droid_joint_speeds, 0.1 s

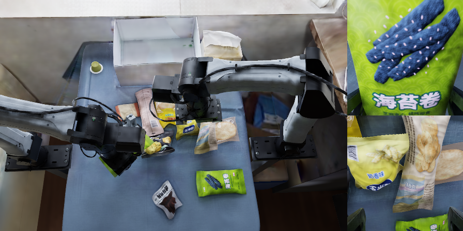R joints 78 102 85 -82 1 79, 63 -116 121, -1 -14 -99, -1 -99 14, 79. L joints -96 90 66 -64 1 -50, -32 125 93, -2 -4 -100, -72 -69 4, 77. Camera -225 -27 860, 38 -2 -92, -4 -100 0

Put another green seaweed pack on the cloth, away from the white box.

[-0.02, 0.28, 0.05, 0.17, 0.02, -0.02, 0.21, -0.64, -0.24, -0.40, 0.11, 0.00, 0.70, 0.24]
